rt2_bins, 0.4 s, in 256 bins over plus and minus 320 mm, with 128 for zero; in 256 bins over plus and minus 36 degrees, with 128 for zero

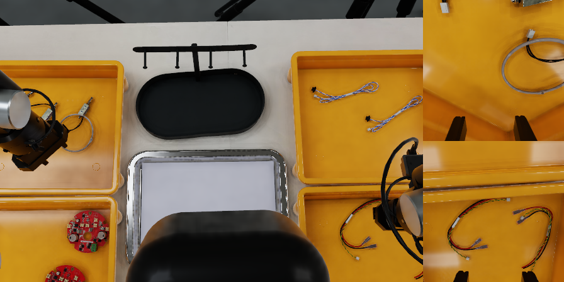R 220 -381 138, 2 -9 -100, -6 -99 9, 42. L 379 324 77, 2 -3 -100, 69 -72 4, 42. Camera 139 -13 1095, 24 -1 -97, -2 -100 0

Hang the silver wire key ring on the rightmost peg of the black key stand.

0 128 128 128 128 128 128 0 135 130 127 134 132 149 0
